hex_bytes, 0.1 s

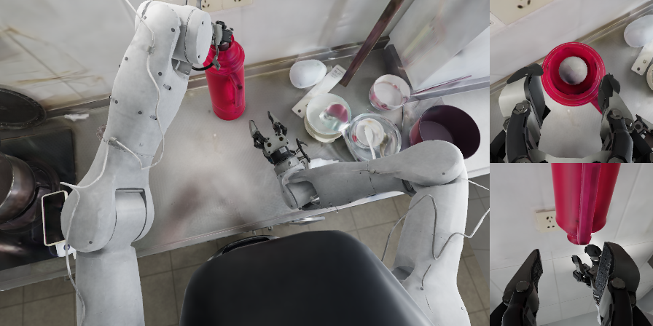R 45 708 340, -47 -9 88, -88 2 -47, 58. L -68 511 474, 17 71 68, 97 1 -24, 54. Camera 919, 0 96 27, 100 0 0

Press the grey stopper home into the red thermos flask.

80080080080080080082E7EB8027C57EF8037FB649
